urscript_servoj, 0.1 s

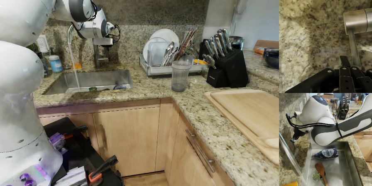R joints 32 50 13 -69 -12 156 1, 678 596 316, 44 43 -79, -70 71 0, 0. Camera 42 -429 531, 61 63 -47, 72 -70 0
servoj([0.5600, 0.8682, 0.2228, -1.2109, -0.2178, 2.7169, 0.0223])
rq_move(255)

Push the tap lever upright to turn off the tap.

servoj([0.5709, 0.8836, 0.2161, -1.1841, -0.2152, 2.7048, 0.0223])
